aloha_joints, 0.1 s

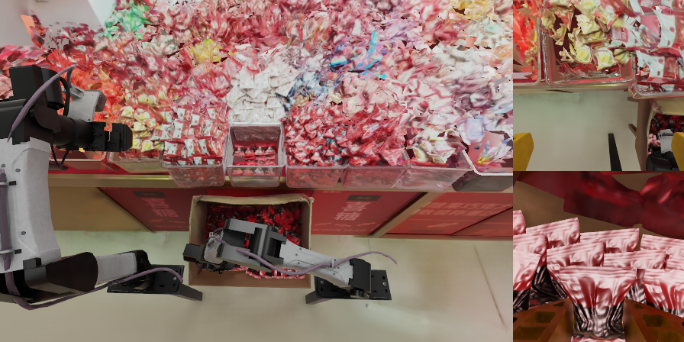R joints 80 159 92 -24 6 72, 89 109 -215, 9 -2 -100, 13 -99 3, 30. L joints 13 76 98 -83 6 12, 276 343 328, 51 1 -86, -1 -100 -2, 94. Camera -92 -38 835, 49 2 -87, 2 -100 -1
[0.219, 1.321, 1.719, -1.446, 0.104, 0.209, 1.00, 1.389, 2.768, 1.606, -0.414, 0.106, 1.252, 0.32]

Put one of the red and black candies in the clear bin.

[0.219, 1.321, 1.719, -1.446, 0.104, 0.209, 1.00, 1.386, 2.667, 1.594, -0.477, 0.109, 1.250, 0.18]
